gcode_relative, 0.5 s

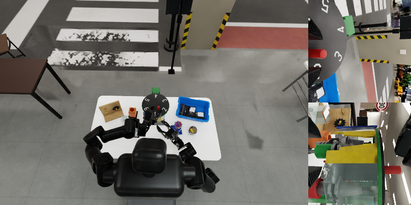R 432 -66 200, 72 70 1, 70 -72 -1, 49. L 479 -38 370, 85 -40 -35, -42 -91 1, 48. Camera -106 -16 1473, 51 0 -86, 2 -100 1

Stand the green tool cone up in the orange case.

T1 G91 G1 X37.8 Y38.7 Z0.9 A-0.4 B0.0 C-0.4 S49.7
T2 G91 G1 X-58.6 Y24.4 Z-19.4 A0.8 B0.9 C-11.0 S67.6
